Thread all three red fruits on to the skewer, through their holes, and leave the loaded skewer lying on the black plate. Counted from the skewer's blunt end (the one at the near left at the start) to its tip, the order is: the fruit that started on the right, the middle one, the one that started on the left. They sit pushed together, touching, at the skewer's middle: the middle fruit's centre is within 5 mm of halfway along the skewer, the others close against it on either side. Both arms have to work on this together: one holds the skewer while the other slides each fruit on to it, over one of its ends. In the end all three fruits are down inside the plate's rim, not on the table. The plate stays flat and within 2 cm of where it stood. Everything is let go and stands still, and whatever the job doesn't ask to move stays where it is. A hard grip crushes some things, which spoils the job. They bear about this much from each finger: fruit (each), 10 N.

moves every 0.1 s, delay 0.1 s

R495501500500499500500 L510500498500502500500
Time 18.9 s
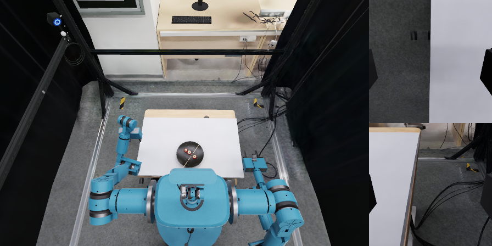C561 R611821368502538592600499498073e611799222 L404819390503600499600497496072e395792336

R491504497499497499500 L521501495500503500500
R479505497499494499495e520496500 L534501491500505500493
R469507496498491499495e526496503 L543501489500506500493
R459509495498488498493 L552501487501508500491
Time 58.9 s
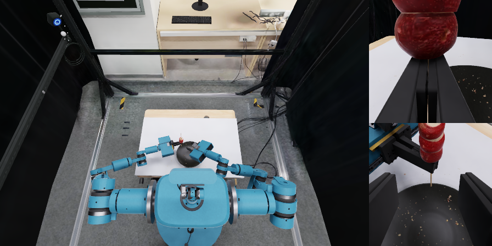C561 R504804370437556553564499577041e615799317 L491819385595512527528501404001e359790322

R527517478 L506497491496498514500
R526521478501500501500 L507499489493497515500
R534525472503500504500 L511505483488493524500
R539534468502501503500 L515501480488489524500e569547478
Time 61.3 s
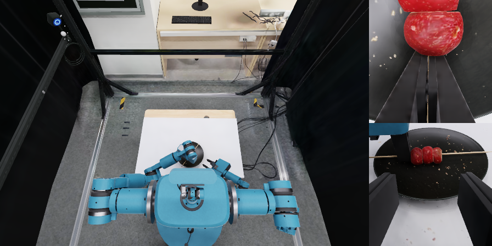C561 R530823349432545558564500576041e647799268 L499841360499600500579500439001e442795323

L498500504501496500510
L497500503500496500500
L497501504501495500500
L498501502
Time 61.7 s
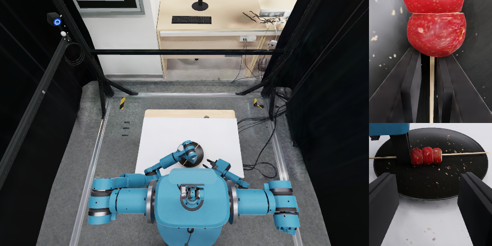C561 R530823349432545558564500576041e647799268 L499841360499600500580500441010e442795323

hold
hold
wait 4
L500496499500500500505
L499492498500500500505
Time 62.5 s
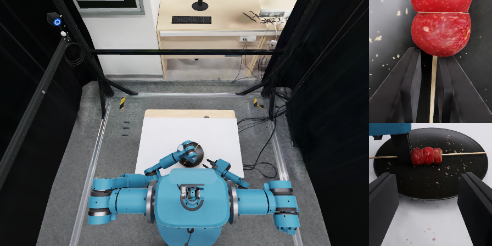C561 R530823349432545558564500576041e647799268 L498841360500600501582501442012e442795323

L497482497500500500507
L495474497499500499505e498494511
L495468498e497491515
L493464500500501499500
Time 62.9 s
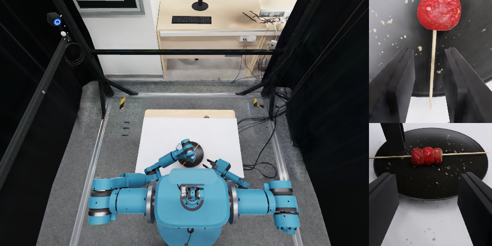C561 R530823349432545558564500576041e647799268 L497833359500600499582499443019e442794325

L496473500
L498483500
L499493500e496496508
L500498501e496498506
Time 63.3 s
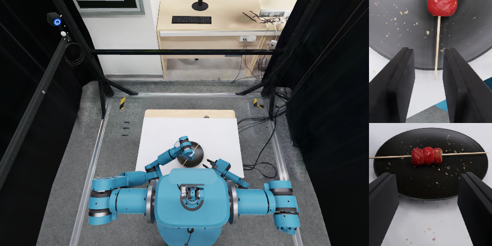C561 R530823349432545558564500576041e647799268 L495823358501600499582499442019e442791328

hold
hold
hold
L502507500
L504514500
